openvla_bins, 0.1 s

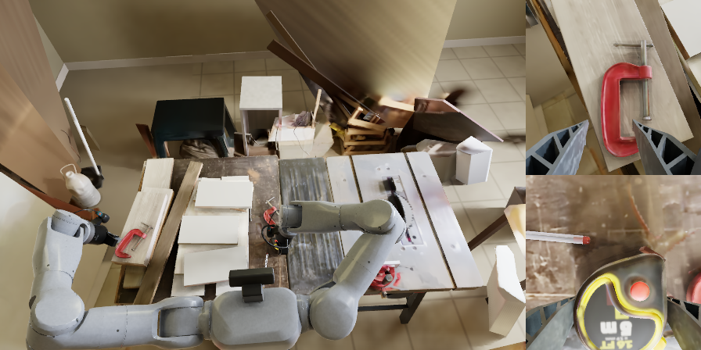R 69 288 1321, -15 57 81, 1 -82 58, 63. L -540 233 1177, 18 28 94, 90 35 -28, 39. Camera 1271, -2 -57 -82

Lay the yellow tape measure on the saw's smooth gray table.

128 128 128 128 128 128 148 128 128 128 128 128 128 123
